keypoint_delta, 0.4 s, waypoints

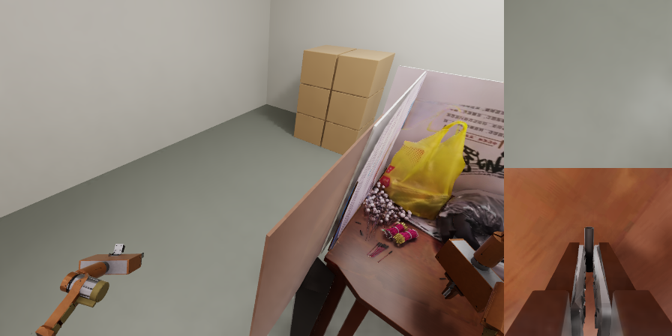R 568 695 355, -3 100 2, 7 2 -100, 3. L -452 778 535, 1 68 73, 100 -2 0, 84. Base. Camera 753, 0 58 82, 100 0 0

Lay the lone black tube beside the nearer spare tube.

R437493620492498502478498512 L500500500500500500500500500 B500500500
